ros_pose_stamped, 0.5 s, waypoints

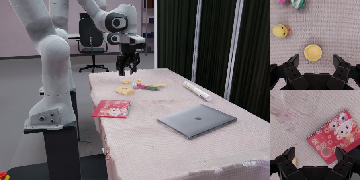R 354 -143 185, 1 0 -100, -85 -53 -1, 85. L 426 285 70, -1 1 -100, -100 1 1, 72. Camera 97 -1265 470, 24 92 -31, 97 -25 0
right_pose: {position: {x: 0.3541, y: -0.1434, z: 0.1846}, orientation: {x: -0.875, y: 0.483, z: -0.004, w: 0.004}}
right_gripper: {position: 0.0850}
left_pose: {position: {x: 0.4262, y: 0.2850, z: 0.0700}, orientation: {x: 0.702, y: -0.712, z: -0.008, w: 0.001}}
left_gripper: {position: 0.0718}

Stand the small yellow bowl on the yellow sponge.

right_pose: {position: {x: 0.3494, y: -0.1665, z: 0.1933}, orientation: {x: -0.882, y: 0.472, z: 0.002, w: 0.001}}
left_pose: {position: {x: 0.4338, y: 0.2885, z: 0.0674}, orientation: {x: 0.702, y: -0.712, z: -0.001, w: -0.003}}
left_gripper: {position: 0.0720}
